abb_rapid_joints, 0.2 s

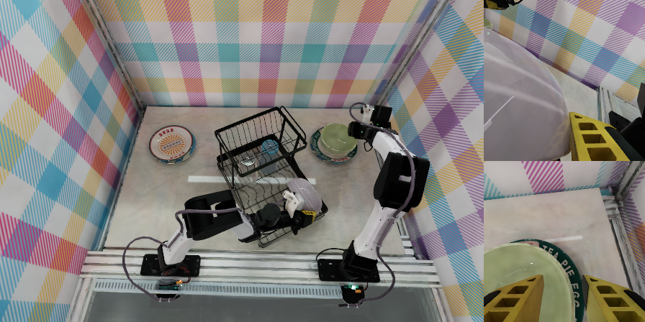R joints -13 117 86 -14 -7 -4, 542 -415 120, 71 -6 -70, -10 -99 -2, 35. L joints -69 121 46 71 5 -24, 170 -183 114, 27 -96 -8, -86 -28 42, 9. Camera -148 49 962, 53 2 -85, 3 -100 -1
T_ROB_R: MoveAbsJ [-13.3,116.8,86.4,-14.2,-6.7,-4.5], vmax, fine, tool0;
T_ROB_R: g_MoveTo 35.4;
T_ROB_L: MoveAbsJ [-69.4,121.1,45.9,70.8,5.3,-23.5], vmax, fine, tool0;
T_ROB_L: g_MoveTo 8.5;

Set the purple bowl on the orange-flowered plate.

T_ROB_R: MoveAbsJ [-13.4,116.2,85.9,-11.1,-10.2,-5.3], vmax, fine, tool0;
T_ROB_R: g_MoveTo 35.7;
T_ROB_L: MoveAbsJ [-69.4,120.8,47.0,77.8,4.3,-22.0], vmax, fine, tool0;
T_ROB_L: g_MoveTo 0.0;
